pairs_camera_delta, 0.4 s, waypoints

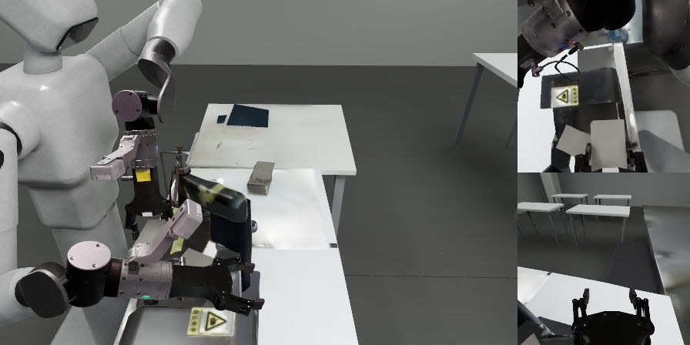R -14 188 646, 93 15 33, 21 53 -82, 71. L -220 122 790, 6 98 17, -99 4 12, 62. Camera 790, 0 -84 -54

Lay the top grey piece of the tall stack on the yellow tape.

L: position x=-26 y=+31 z=+70 rotation rx=+2.8 ry=-2.4 rz=-1.6 grip=-7
